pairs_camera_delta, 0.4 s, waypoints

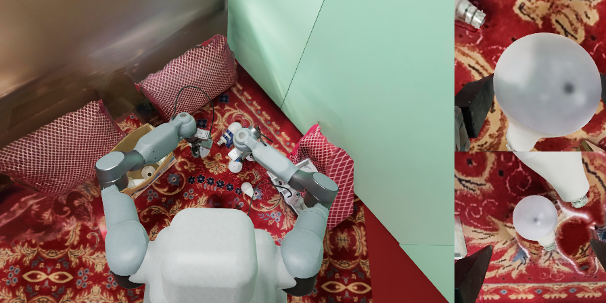R 113 3 1480, 15 16 98, -66 -72 22, 88. L -123 -7 1495, 18 34 92, -27 92 -29, 80. Camera 1524, 1 -29 -96

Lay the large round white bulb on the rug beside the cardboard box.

R: position x=-1 y=+2 z=+0 rotation rx=-0.2 ry=-0.1 rz=-0.1 grip=+1 | L: position x=-35 y=+109 z=-46 rotation rx=-0.2 ry=+7.5 rz=+23.8 grip=-12
